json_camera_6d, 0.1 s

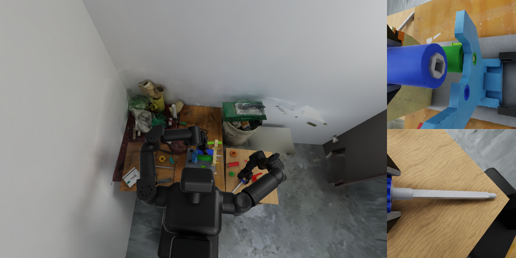R 408 430 1404, -13 80 58, -67 -51 54, 45. L 101 170 1297, 35 61 71, 11 -78 62, 44. Camera 1424, 2 -47 -88
{"right": {"position": [0.408, 0.430, 1.404], "rotation": [-0.728, 0.320, -0.606, -0.672, -0.505, 0.541], "gripper": 0.045}, "left": {"position": [0.101, 0.170, 1.297], "rotation": [-0.931, 0.138, 0.339, 0.110, -0.778, 0.618], "gripper": 0.044}}

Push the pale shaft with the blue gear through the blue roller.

{"right": {"position": [0.408, 0.425, 1.394], "rotation": [-0.730, 0.317, -0.605, -0.670, -0.508, 0.542], "gripper": 0.028}, "left": {"position": [0.101, 0.172, 1.300], "rotation": [-0.930, 0.139, 0.339, 0.109, -0.778, 0.619], "gripper": 0.027}}
